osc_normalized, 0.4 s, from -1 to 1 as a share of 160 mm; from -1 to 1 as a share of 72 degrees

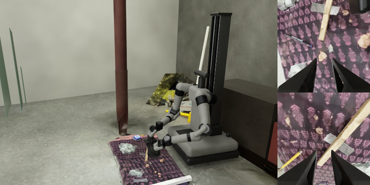R 420 -38 50, -1 -2 -100, 99 17 -1, 33. L 472 132 80, 17 -44 -88, -96 14 -25, 35. Camera 967 1696 1116, -24 -93 -29, -97 25 0

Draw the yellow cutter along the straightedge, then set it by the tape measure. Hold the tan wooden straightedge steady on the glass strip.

[-0.177, -0.147, 0.027, -0.001, 0.004, 0.443, 0.25, 0.020, -0.114, -0.028, 0.011, 0.023, -0.040, 0.20]
